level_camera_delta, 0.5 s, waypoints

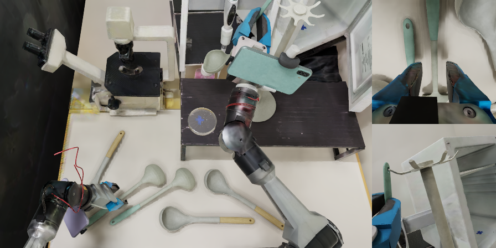R 186 519 530, 29 -17 94, 93 27 -24, 7. L -184 987 207, 21 97 15, -58 0 82, 40. Camera 1046, 3 90 43, 100 -3 0

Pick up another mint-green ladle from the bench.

R505500495500500500493 L508534505499500500501
